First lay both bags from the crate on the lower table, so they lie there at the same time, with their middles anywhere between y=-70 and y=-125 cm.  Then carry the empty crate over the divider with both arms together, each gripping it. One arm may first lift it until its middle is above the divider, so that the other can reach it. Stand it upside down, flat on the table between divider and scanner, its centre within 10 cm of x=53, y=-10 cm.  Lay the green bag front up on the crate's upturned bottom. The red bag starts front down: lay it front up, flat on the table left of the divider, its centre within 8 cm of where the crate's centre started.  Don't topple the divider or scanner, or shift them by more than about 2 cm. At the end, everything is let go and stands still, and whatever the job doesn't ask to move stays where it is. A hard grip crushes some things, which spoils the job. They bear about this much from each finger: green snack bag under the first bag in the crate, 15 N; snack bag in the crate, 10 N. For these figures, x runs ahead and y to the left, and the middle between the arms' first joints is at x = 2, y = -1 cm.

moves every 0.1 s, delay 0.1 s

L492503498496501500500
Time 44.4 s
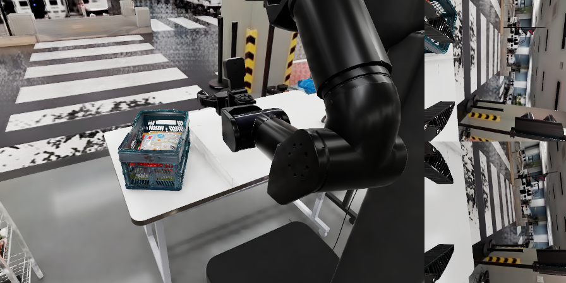C534 R602585500459526587591508541094e674542375 L504585456471513595595494530095e543550315

L485505496492502499500
L473505494486504500500e463491492
L466507492482506500500e453491494
L461504492482506501500
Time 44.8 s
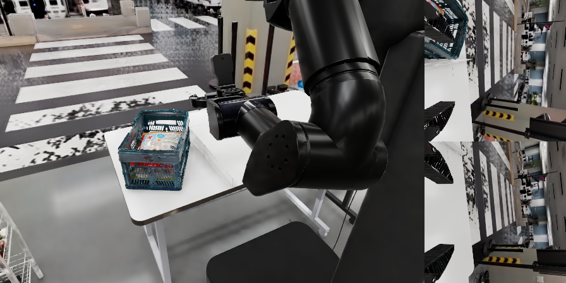C534 R602585500459526587591508541094e674542375 L493591453478536591597497524095e530548315

L460504493482506500500
L459504493482506501500
L458504493482506502500
L459505494482505501500
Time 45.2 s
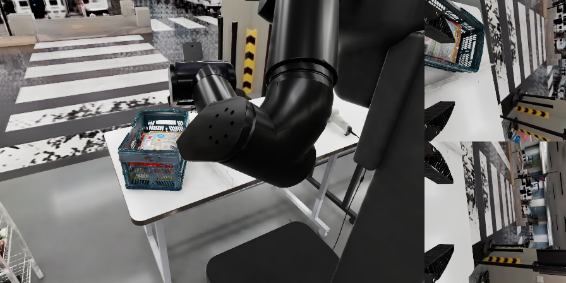C534 R602585500459526587591508541094e674542375 L479595448487561578599501515095e510546320

L457506493481505500500
L457506493481505500500
L456506494482505501500
L459508493481505500500
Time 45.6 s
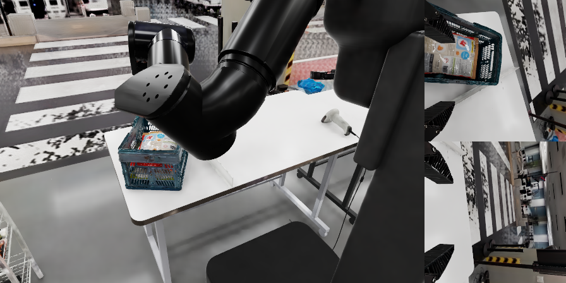C534 R602585500459526587591508541094e674542375 L463599444494580559600502506095e488538332

L460510492480505499500
L464508493483505499500
L469508493486504499500
L478507494489502500500
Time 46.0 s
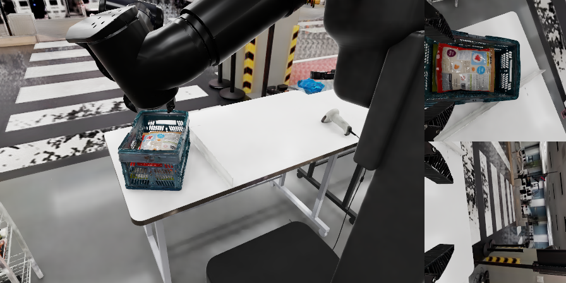C534 R602585500459526587591508541094e674542375 L451602441499592540600501499095e474528344

L483505495492501500500
L492502499496501500500e493489509
L495500499e496491503
hold
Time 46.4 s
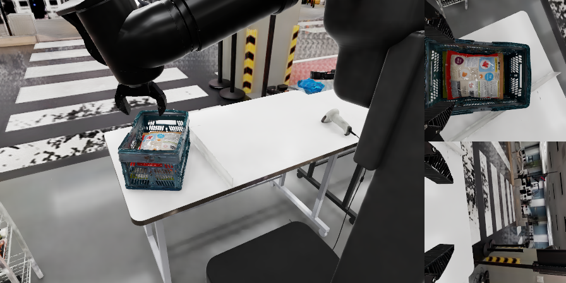C534 R602585500459526587591508541094e674542375 L448603441500594535600501498095e470523348

hold
hold
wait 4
L498507501498505506486
L496514502495510512486
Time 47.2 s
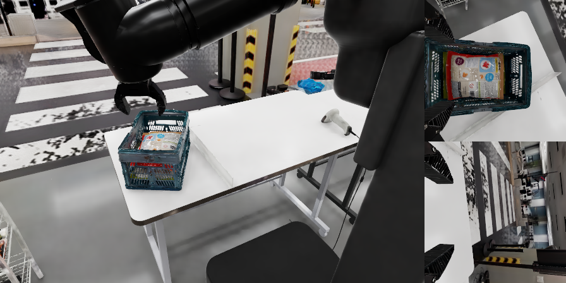C534 R602585500459526587591508541094e674542375 L446604440497594534600505496093e470523349

L500518502494512513488
L502517503494512513494
L502518503494512513500
L503518504494512513500
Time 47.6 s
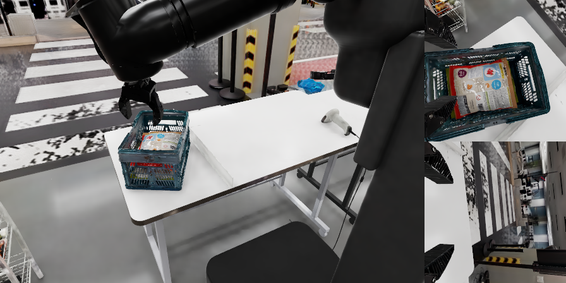C534 R602585500459526587591508541094e674542375 L443611441479594526593527476081e469525353

L502519503493512513500
L503518503494512512500
L503519502494511511500
L502520502495510511500
